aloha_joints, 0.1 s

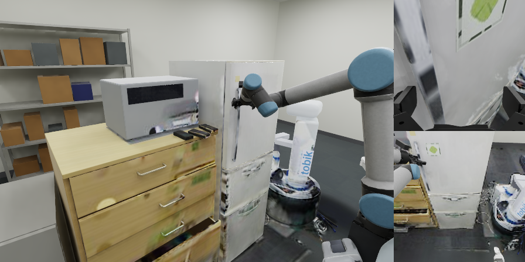R joints -172 -75 98 -157 -126 32, 676 82 193, 63 -51 -58, -63 -78 0, 85. Camera -168 951 455, 79 -52 -32, -55 -84 0
[-3.004, -1.305, 1.714, -2.739, -2.204, 0.559, 1.00]

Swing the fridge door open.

[-3.016, -1.317, 1.732, -2.755, -2.190, 0.542, 1.00]
